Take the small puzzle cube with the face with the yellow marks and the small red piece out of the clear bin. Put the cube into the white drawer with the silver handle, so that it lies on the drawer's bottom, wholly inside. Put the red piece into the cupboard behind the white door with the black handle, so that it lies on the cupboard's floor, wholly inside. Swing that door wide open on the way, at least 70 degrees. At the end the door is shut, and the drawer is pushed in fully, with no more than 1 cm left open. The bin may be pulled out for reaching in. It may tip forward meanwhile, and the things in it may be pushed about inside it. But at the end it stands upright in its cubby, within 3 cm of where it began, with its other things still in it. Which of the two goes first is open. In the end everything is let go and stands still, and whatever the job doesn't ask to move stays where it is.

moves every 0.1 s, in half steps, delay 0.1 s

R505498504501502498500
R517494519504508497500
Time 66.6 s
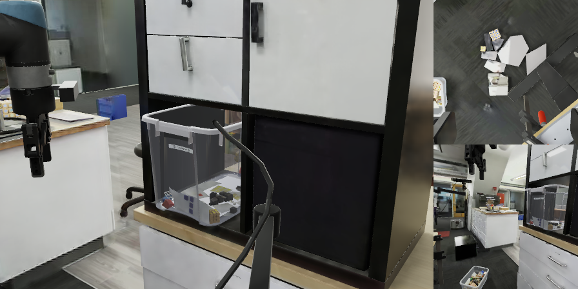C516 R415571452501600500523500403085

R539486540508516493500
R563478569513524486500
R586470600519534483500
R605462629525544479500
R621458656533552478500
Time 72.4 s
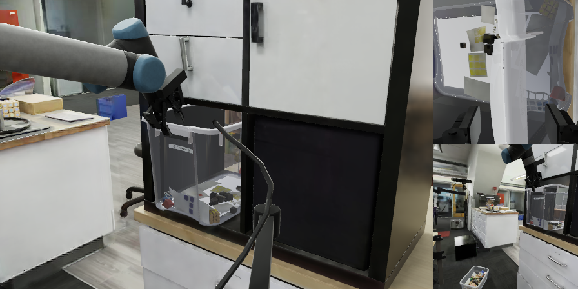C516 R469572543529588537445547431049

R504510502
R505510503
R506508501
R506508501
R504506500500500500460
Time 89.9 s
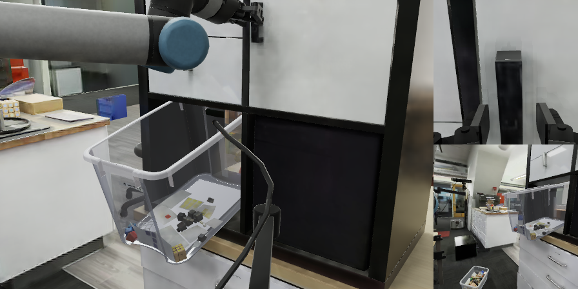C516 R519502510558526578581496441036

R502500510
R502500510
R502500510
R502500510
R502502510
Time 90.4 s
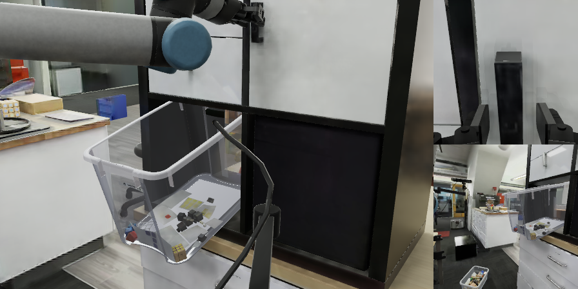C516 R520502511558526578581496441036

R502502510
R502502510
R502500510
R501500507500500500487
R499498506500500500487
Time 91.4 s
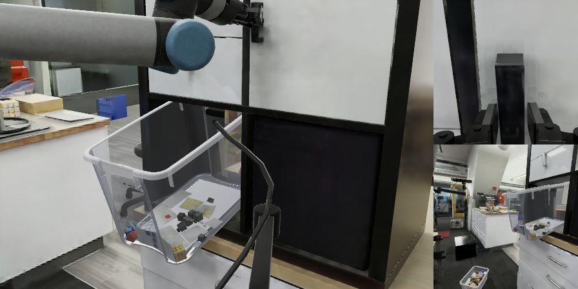C516 R520503513558526578581496441024

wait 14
R500500500500500500492
R500500500500500500492
R500500500500500500492
hold
R496500498
R497500496
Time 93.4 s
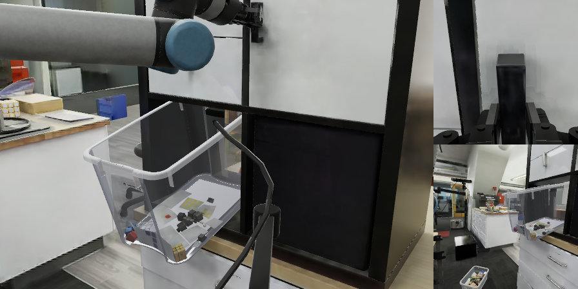C516 R520503513558526578581495441019

hold
hold
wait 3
R496500498497492492481
R496500498498490490490
R498500499498490490490
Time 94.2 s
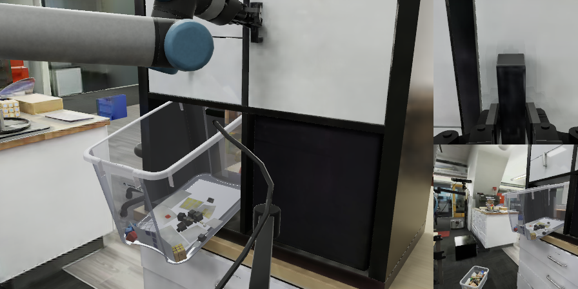C516 R520503512557526578581495442019

R497500501499492493490
R499500502500494496490
hold
hold
hold
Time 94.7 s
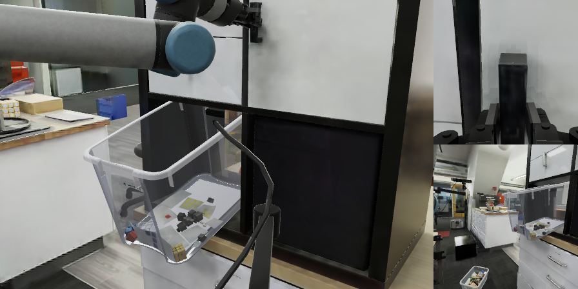C516 R520503512555524580583492445020

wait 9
R494498493499500502490
R489498481499502506490
R488498479499502506490
R483498470499500506490
R483496466500496504490
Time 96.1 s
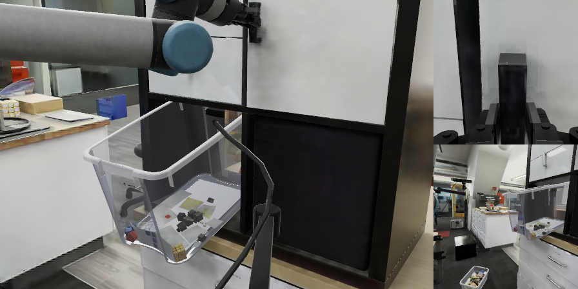C516 R519503510555525580583493445020

R481496460501494503490
R480496458501492503490
R484496464502492501490
R485496462500492500490
R486496460500492500490
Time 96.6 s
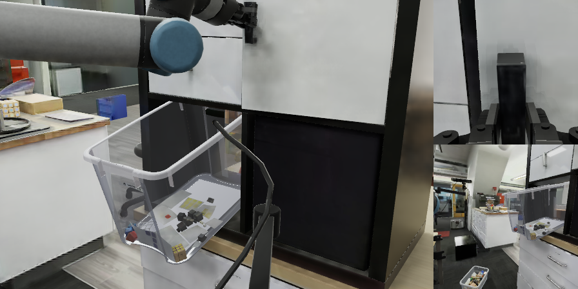C516 R516503505551526582585495448019

R485496457500492500490
R484496455500490500490
R486496458500492500490
R487496456500492500490
R488496455500492500490
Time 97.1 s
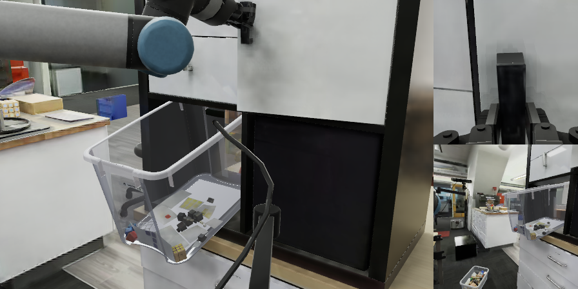C516 R514503500547526584588495452019

R489496453500492500490
R490496451500490500490
R491496454500492500490
R492496452501492498490
R492496450501492498490
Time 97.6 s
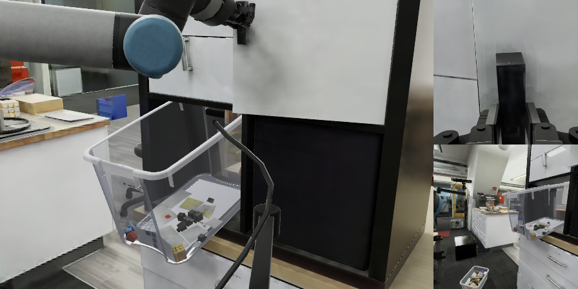C516 R512503493542526587590495457019

R493496448501490498490
R494496446500490500490
R496496456500492500490
R497496454498494499490
R499496455498494499490
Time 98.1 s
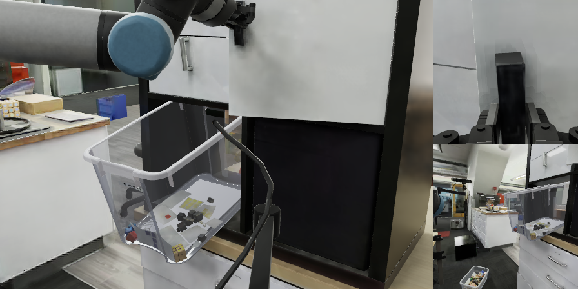C516 R510503487537526589593495463019

R499496451498492499490
R498496448500492500490
R501496456500494500490
R502496468501496498540
R504496478501500498540
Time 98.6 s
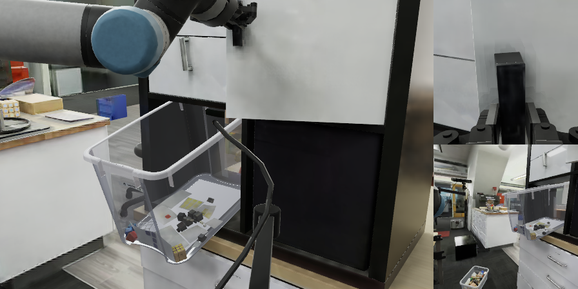C516 R509503481533526591594495467019

R505496485499500497540
R505496489498502499540
R503496493498502499540
R503496495500502500540
R501496498500502500527
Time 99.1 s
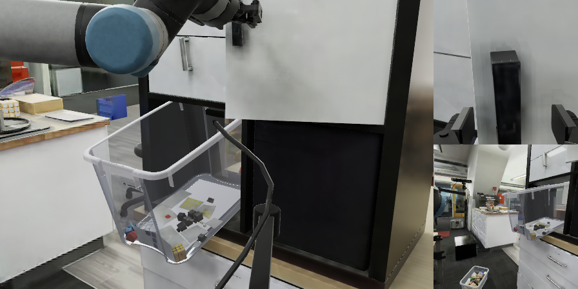C516 R509503479533526591594495468059

R500496500500500500525
R499498502500500500518
hold
hold
hold
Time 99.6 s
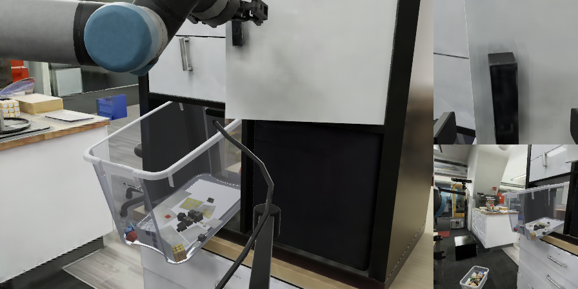C516 R510502478533526591594495467085

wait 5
R500500509497514505500
R502502519494530508500
R505502527491544514500
R508502530491554515500
R511502529488560516500
R513502528488562516500
